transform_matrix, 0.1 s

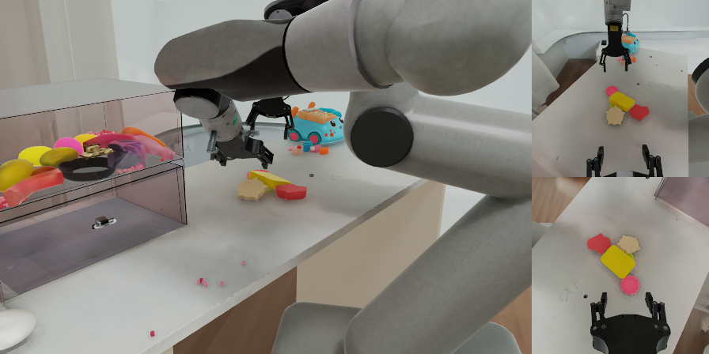R 236 -170 107, 1 52 -85, 99 9 6, 69. L 224 93 118, 0 -76 -64, -100 0 0, 69. Camera -4 907 380, 21 -92 -33, -97 -22 0
right matrix: -0.105 0.994 0.007 0.236 0.848 0.086 0.524 -0.170 0.520 0.061 -0.852 0.107; gripper: 0.069
left matrix: 0.000 -1.000 -0.005 0.224 -0.645 0.004 -0.764 0.093 0.764 0.003 -0.645 0.118; gripper: 0.069

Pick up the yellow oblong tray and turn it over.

right matrix: -0.206 0.978 0.012 0.234 0.851 0.173 0.496 -0.159 0.483 0.112 -0.868 0.100
left matrix: 0.000 -1.000 -0.003 0.224 -0.644 0.002 -0.765 0.093 0.765 0.002 -0.644 0.118
